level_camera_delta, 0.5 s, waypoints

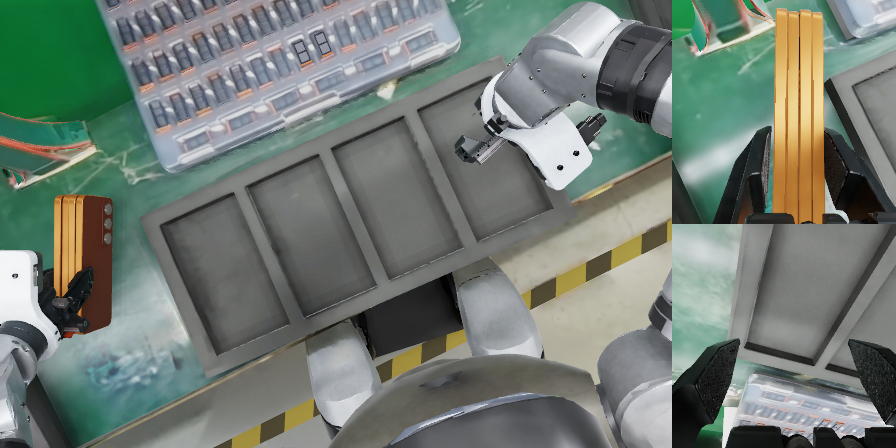R 139 647 135, -1 100 0, -74 0 -67, 82. L -340 649 -27, 2 83 56, 100 -1 -1, 32. Camera 741, -6 100 4, 100 6 0

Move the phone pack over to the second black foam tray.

R500500500500500500501 L500511498499499501468
